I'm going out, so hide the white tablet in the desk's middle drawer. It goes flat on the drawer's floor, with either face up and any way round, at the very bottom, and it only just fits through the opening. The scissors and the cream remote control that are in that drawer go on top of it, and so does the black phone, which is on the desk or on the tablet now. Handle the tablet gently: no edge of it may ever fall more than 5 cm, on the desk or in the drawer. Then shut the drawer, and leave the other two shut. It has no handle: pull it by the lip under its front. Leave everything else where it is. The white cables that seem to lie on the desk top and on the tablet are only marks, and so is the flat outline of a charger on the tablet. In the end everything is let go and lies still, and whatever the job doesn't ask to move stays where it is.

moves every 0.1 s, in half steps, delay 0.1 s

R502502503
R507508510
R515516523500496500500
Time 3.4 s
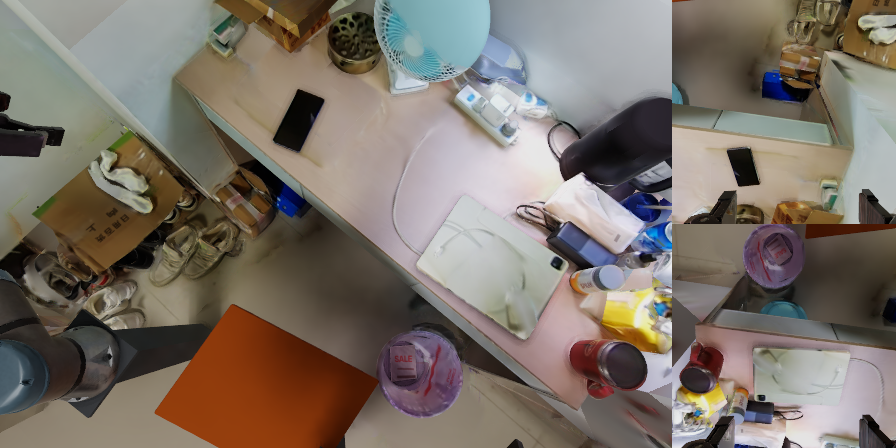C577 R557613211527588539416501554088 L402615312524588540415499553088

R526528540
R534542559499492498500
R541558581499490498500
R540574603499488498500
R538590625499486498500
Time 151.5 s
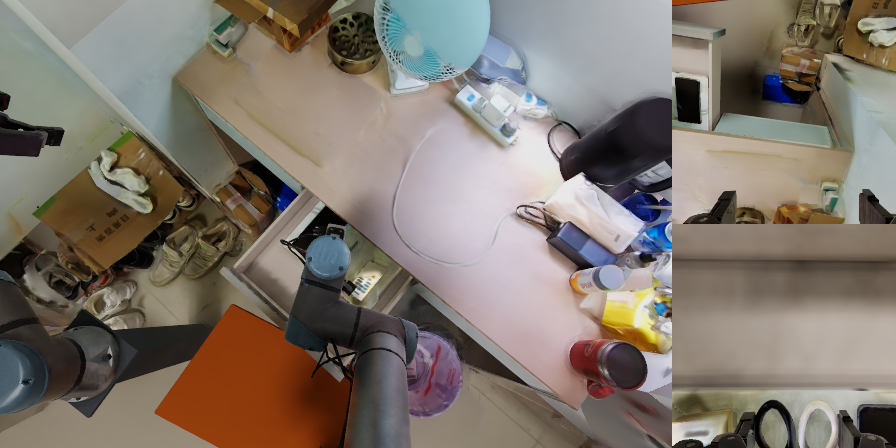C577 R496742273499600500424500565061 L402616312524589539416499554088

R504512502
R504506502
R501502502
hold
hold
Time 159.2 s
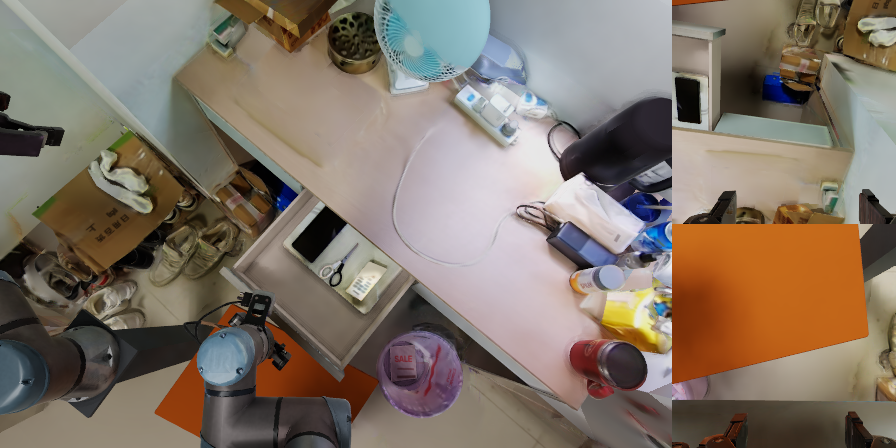C577 R462723237503600504424500565072 L402616312524589539416499554088

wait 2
R502512503502500499500
R505524504
R506536506502500496500
R506544506502500496500
R506544506
R509542511504500495500
R514540515504500495500
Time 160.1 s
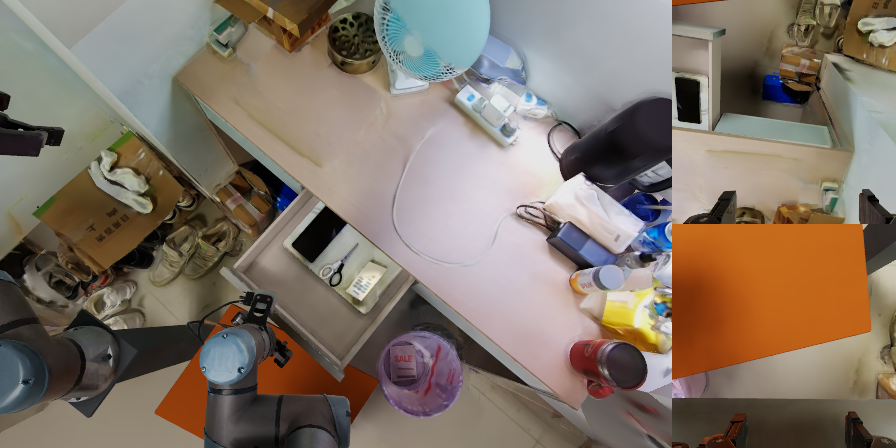C577 R463728238505600506424500565072 L402616312524589539416499554088

R513530513
R518522520505500497500
R522514524505500497500
R528510529505500497500
R532508534506500494500
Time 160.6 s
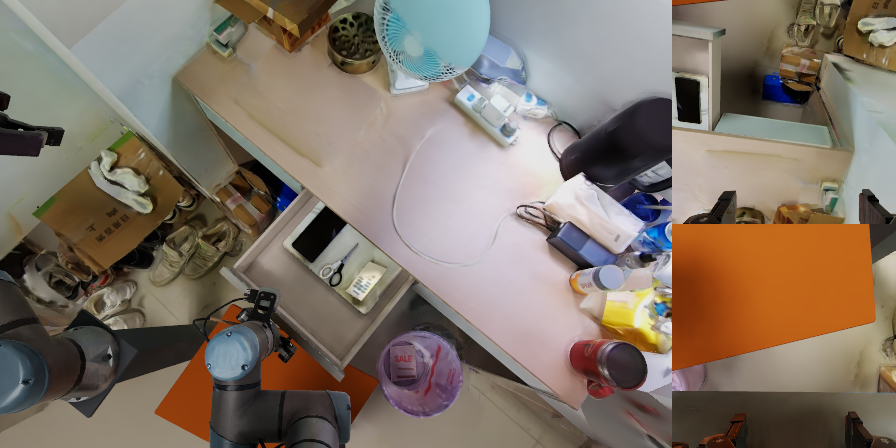C577 R465731240506599508424500565072 L402616312524589539416499554088

R532506539506500494500
R529504534504500495500
R529502534505500497500
R529502534505500497500
R530502535505500497500
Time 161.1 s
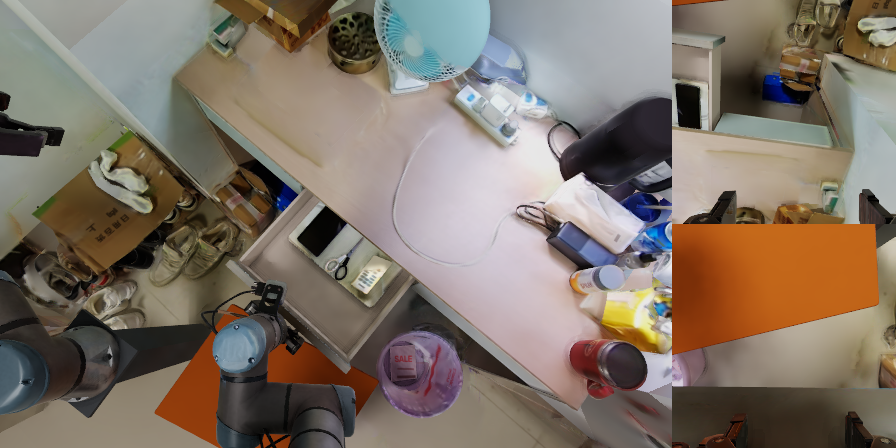C577 R469732245509599511424500565072 L402616312524589539416499554088

R532502539506500494500
R533502540506500494500
R533502540506500494500
R533502540507500496500
R529500534505500497500
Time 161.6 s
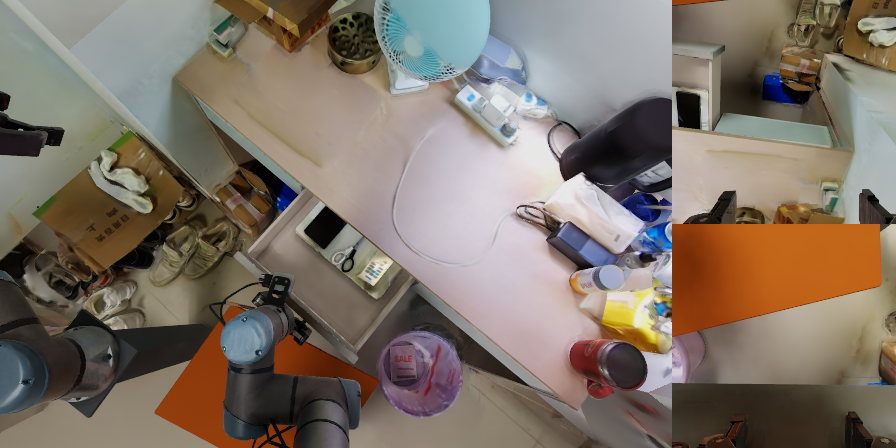C577 R474732251512598514424500565072 L402616312524589539416499554088

R530500535505500497500
R530500535505500497500
R531502537504502495500
R532502539506502494500
R533502540506500494500
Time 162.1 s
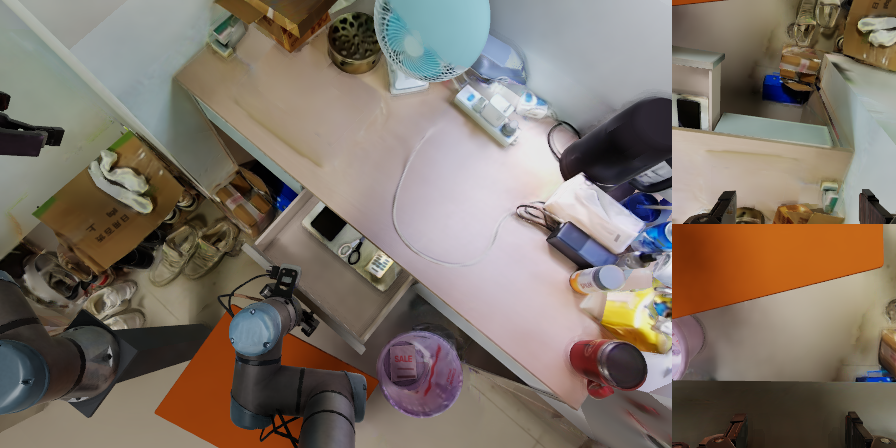C577 R478732256513598516424500565072 L402616312524589539416499554088

R535502539506500494500
R536502541507500496500
R530502535
R530502535505500497500
R530502535
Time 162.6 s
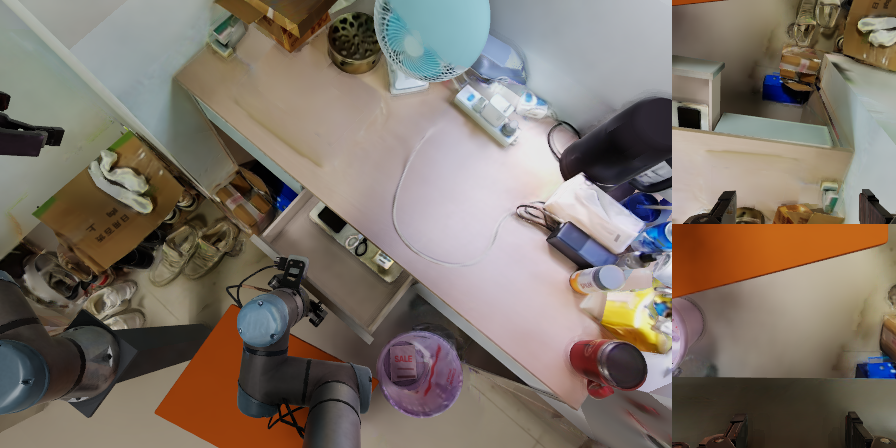C577 R483732261516597519424500565072 L402616312524589539416499554088

R531502537504500495500
R532502539504500495500
R534502538506500494500
R535502539506500494500
R535500539506500494500
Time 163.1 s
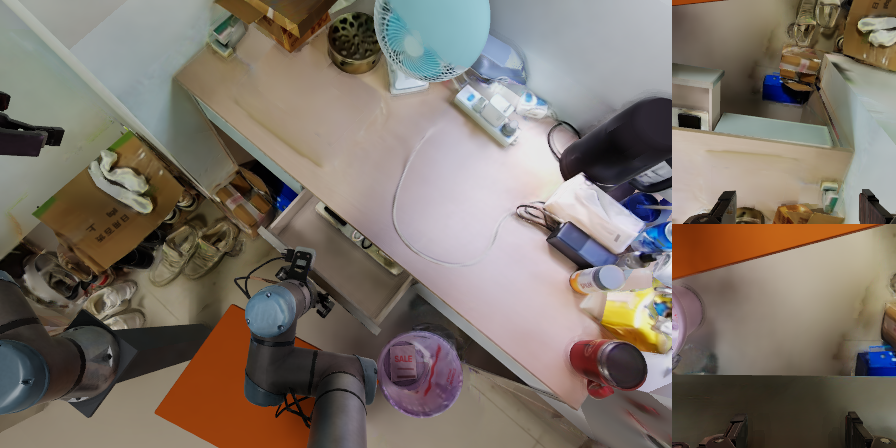C577 R487732266518596521424500565072 L402616312524589539416499554088

R530500535505500497500
R530500535505500497500
R530502535
R531502537505500497500
R532502539
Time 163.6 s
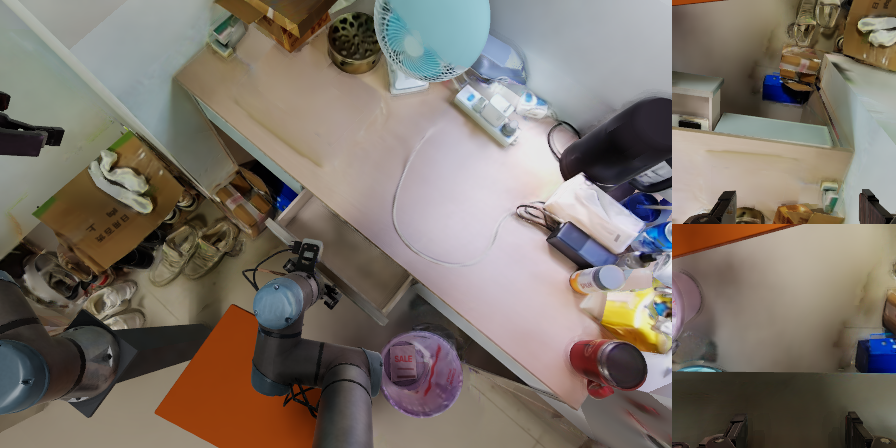C577 R492732272520595524424500565072 L402616312524589539416499554088

R534502538504500495500
R535502539
R535502539504500495500
R529502534
R529502534
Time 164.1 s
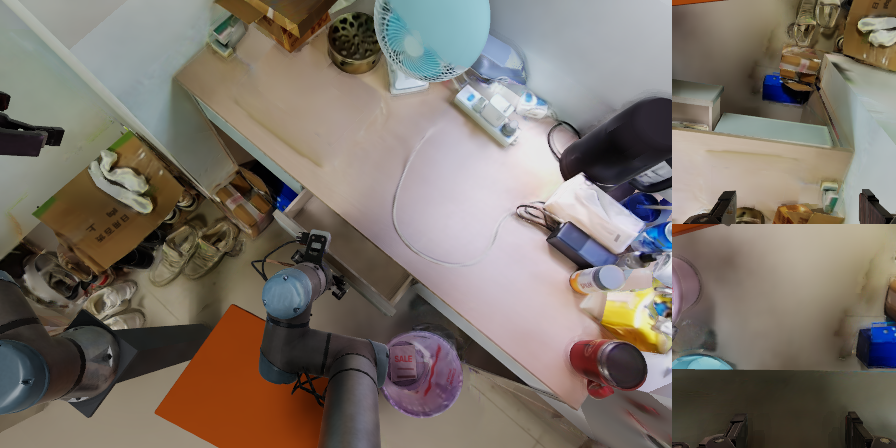C577 R497732277522594526424500565072 L402616312524589539416499554088

R529502534
R531502537
R534502538502500499500
R534502538
R534502538
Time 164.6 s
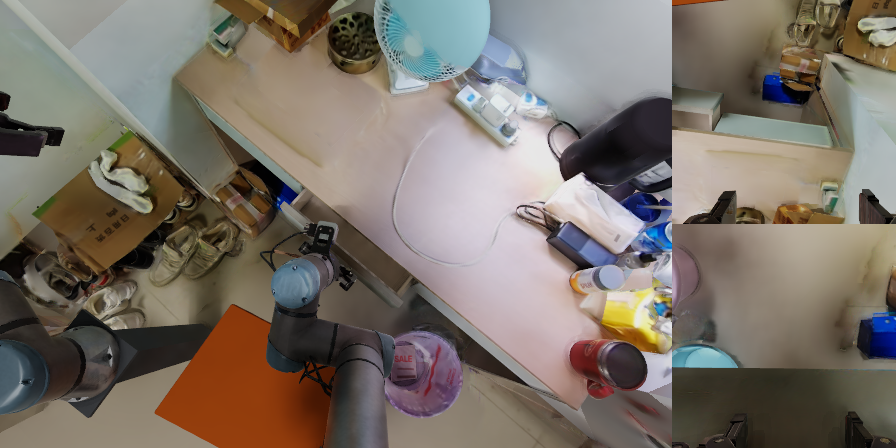C577 R501732282523594527424500565072 L402616312524589539416499554088

R533502536
R529502534
R527502530502500499500
R526502529
R525502527
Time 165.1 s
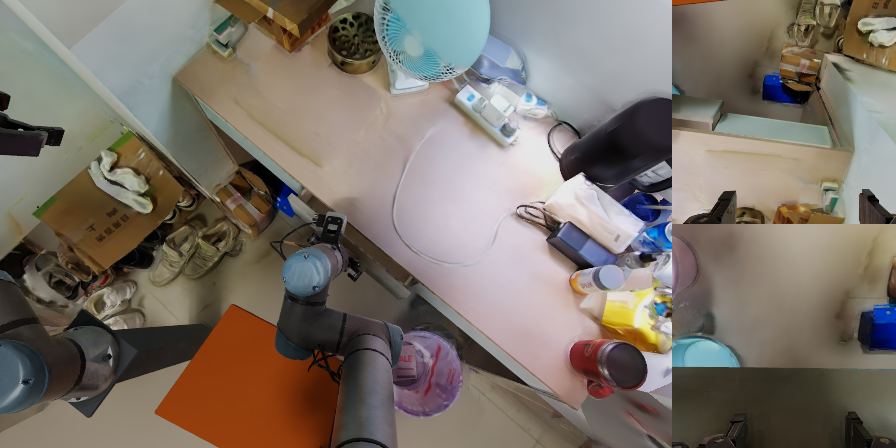C577 R505732287523593527424500565072 L402616312524589539416499554088

R522502526
R520502523
R519502521
R516504518
R515504516
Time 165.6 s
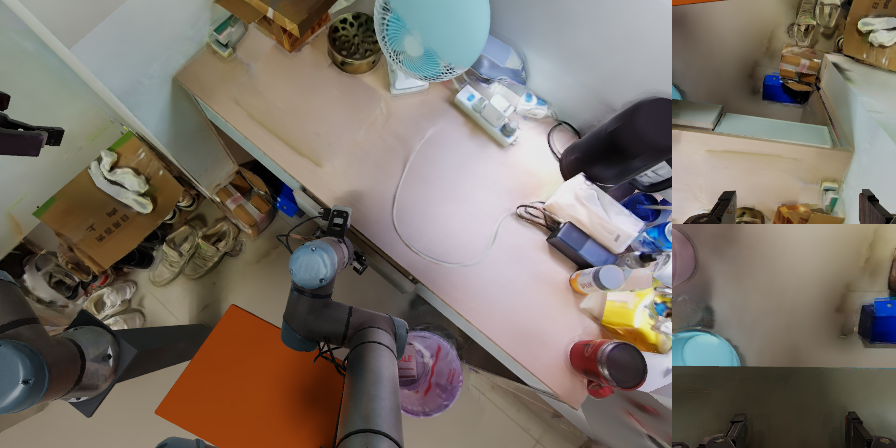C577 R508732291523593528424500565072 L402616312524589539416499554088

R514504515
R513504513
R510502512
R510502512502500499500
R509502511
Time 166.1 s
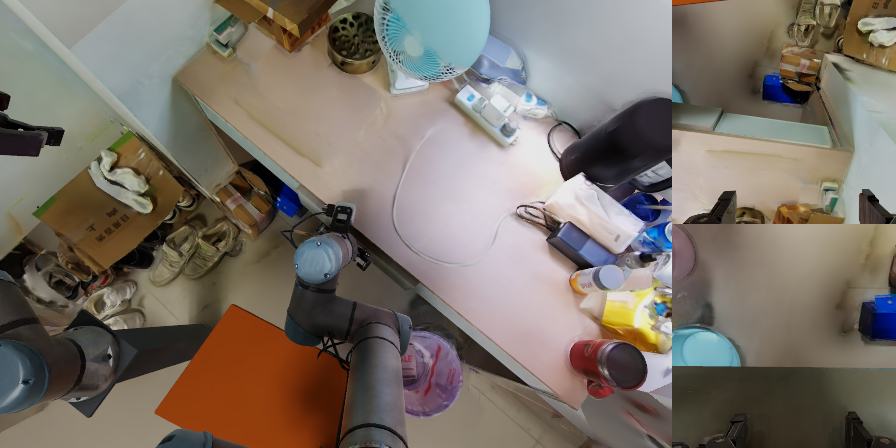C577 R510732293523593528424500565072 L402616312524589539416499554088

R509502511
R508502509
R508502509
R508502509
R507502507
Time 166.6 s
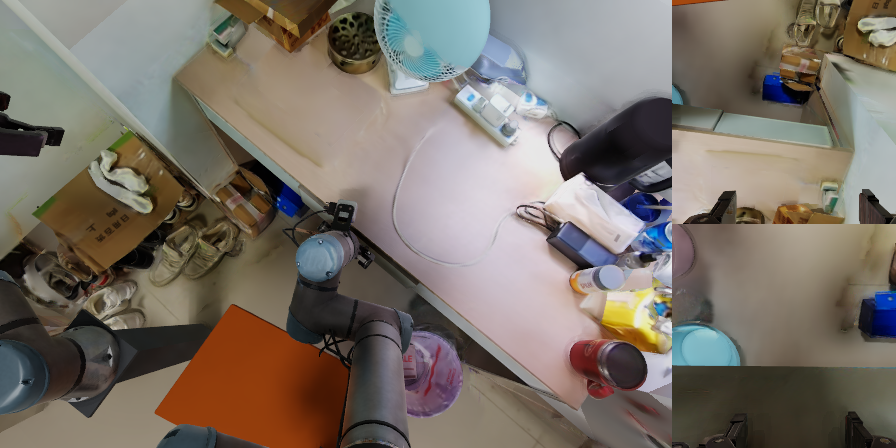C577 R511732294524593529424499565072 L402616312524589539416499554088

R507502507
R507502507
R507502507
R507502507
R507502507
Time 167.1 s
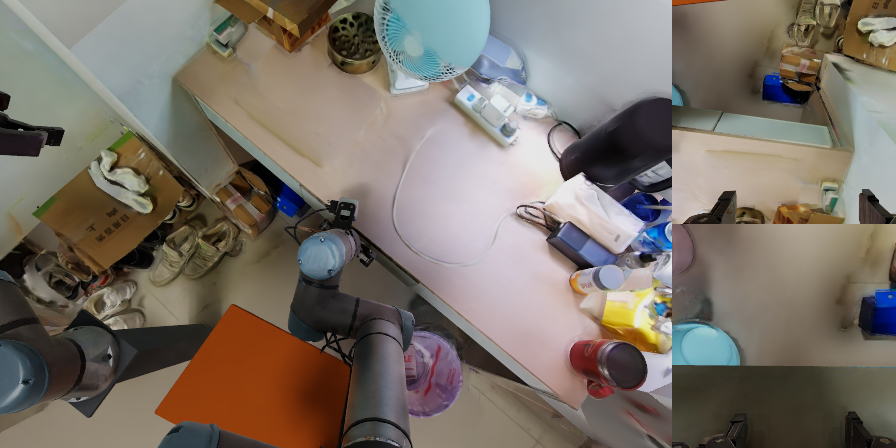C577 R512732295524593529424499565072 L402616312524589539416499554088

R507504507
R506504506
R505504504
R504502502
R504502502
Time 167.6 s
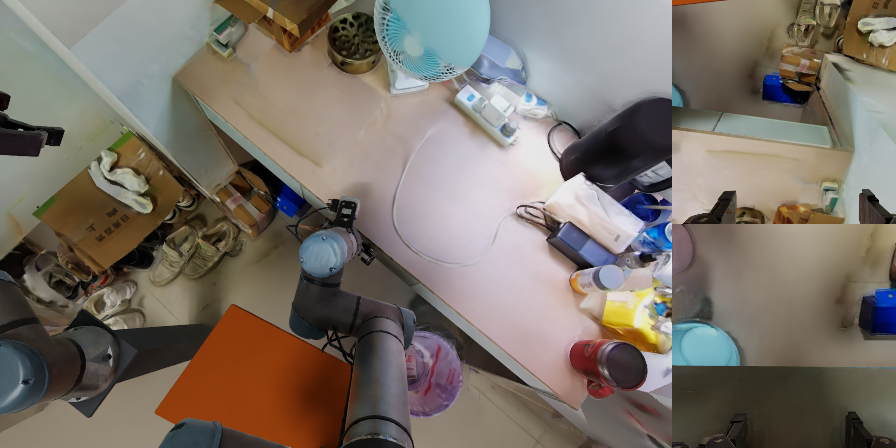C577 R512732296524593529424499564072 L402616312524589539416499554088

R504500502
R504500502
R504500502
R504500502
R504500502
R504500502
R504500502
R504500502
R504500502
R504500502
R506490494
R508460476
R512418445
R513376406
R507350367
R502338337
R494344318
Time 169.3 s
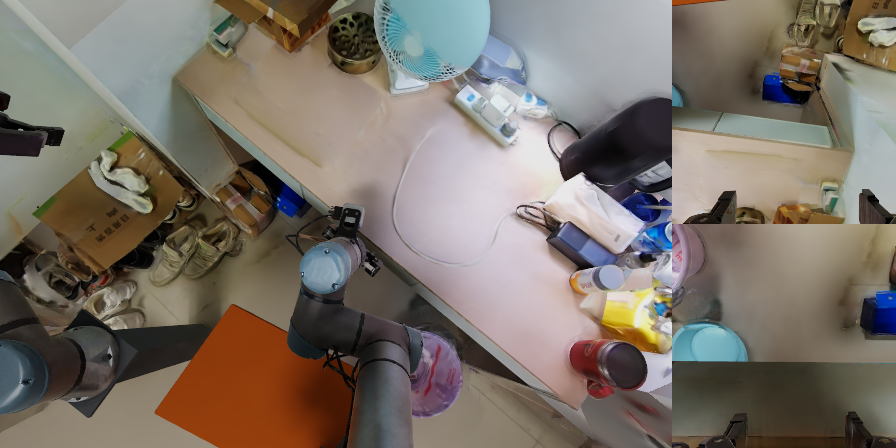C577 R514719287524593529424499565072 L402616312524589539416499554088

R489364314
R486394331
R485426367
R489456409
R493478445
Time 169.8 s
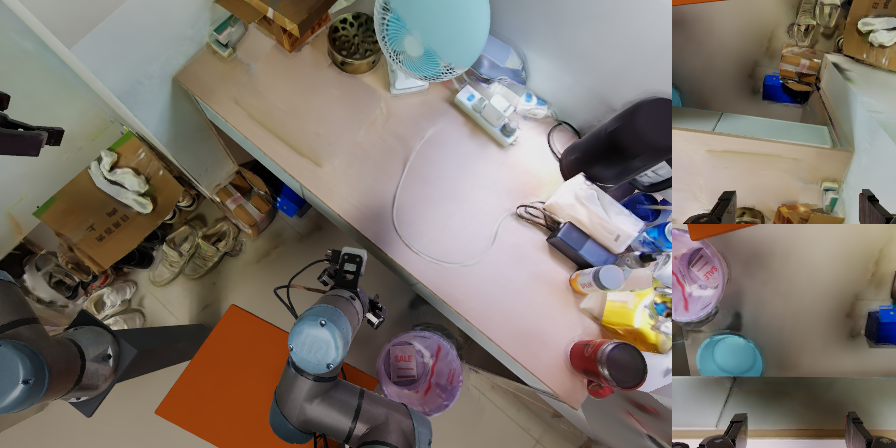C577 R512699260524593529424499565072 L402616312524589539416499554088

R495490470
R497496485
R497500492
R500500496
hold
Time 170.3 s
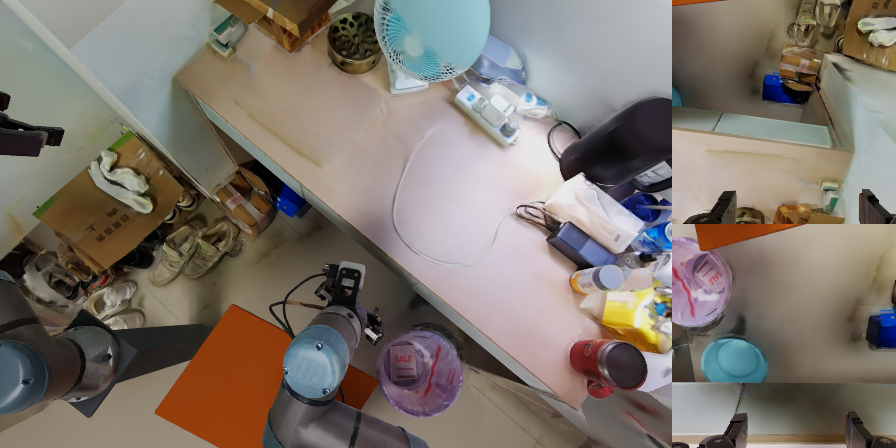C577 R512697257524593529424499565072 L402616312524589539416499554088

hold
hold
hold
hold
hold
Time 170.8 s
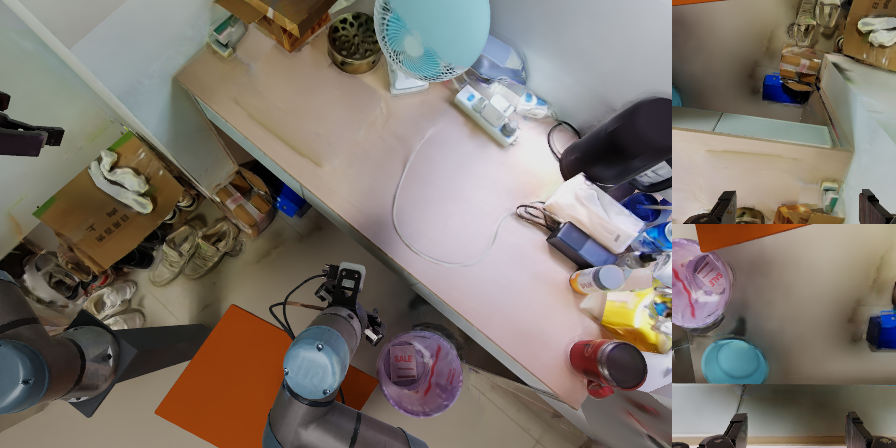C577 R512697256524593529424500565072 L402616312524589539416499554088

hold
hold
hold
hold
hold
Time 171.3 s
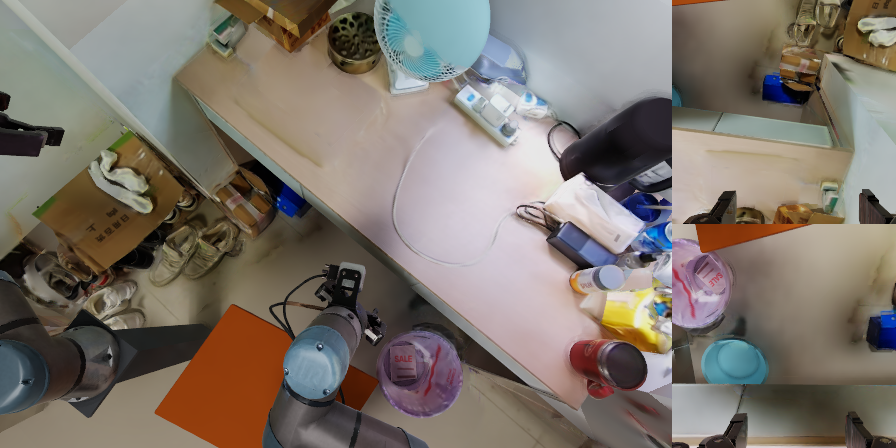C577 R512697256524593529424500565072 L402616312524589539416499554088

hold
hold
hold
hold
hold
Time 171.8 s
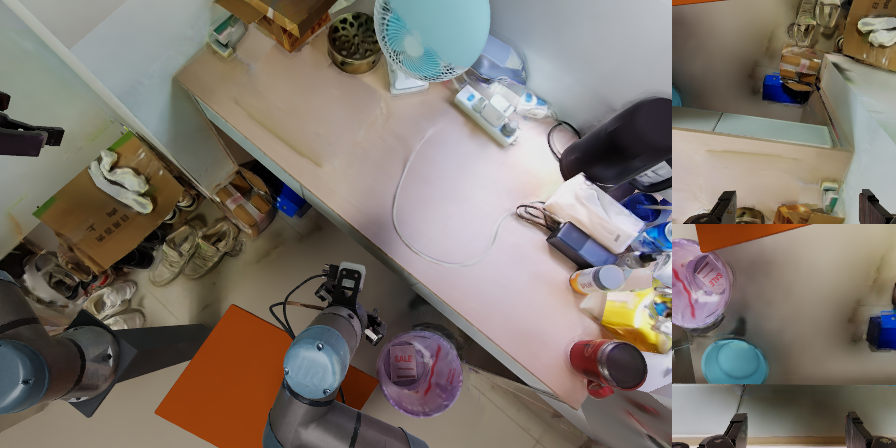C577 R512697256524593529424500565072 L402616312524589539416499554088

done
